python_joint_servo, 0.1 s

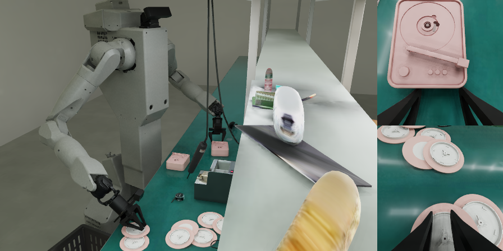R joints 22 -37 -16 90 -15 -19 34, 484 -533 25, 74 22 -63, 35 -93 9, 27. L joints -37 48 3 -115 2 25 46, 320 313 20, 28 -48 -83, -86 -52 1, 58. Camera 1204 -1276 796, -53 77 -34, 82 57 0
right.servo_j([0.386, -0.643, -0.288, 1.565, -0.262, -0.328, 0.588])
right.gripper.move(0.027)
left.servo_j([-0.638, 0.832, 0.057, -2.003, 0.042, 0.445, 0.803])
left.gripper.move(0.058)

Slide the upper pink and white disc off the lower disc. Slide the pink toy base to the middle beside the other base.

right.servo_j([0.446, -0.639, -0.317, 1.579, -0.288, -0.347, 0.615])
right.gripper.move(0.028)
left.servo_j([-0.547, 0.748, -0.025, -2.039, 0.019, 0.586, 0.737])
left.gripper.move(0.057)
